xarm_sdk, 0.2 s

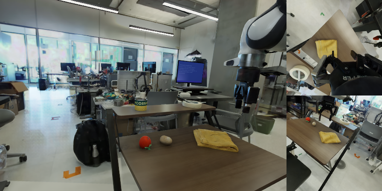R 606 -91 198, -1 0 -100, -80 60 0, 70. Camera 252 505 335, 90 -39 -18, -38 -92 6
arm.set_servo_cartesian([606.0, -91.1, 198.1, 179.8, -0.2, -127.0])
arm.set_gripper_position(666)

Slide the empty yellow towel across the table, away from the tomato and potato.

finish()
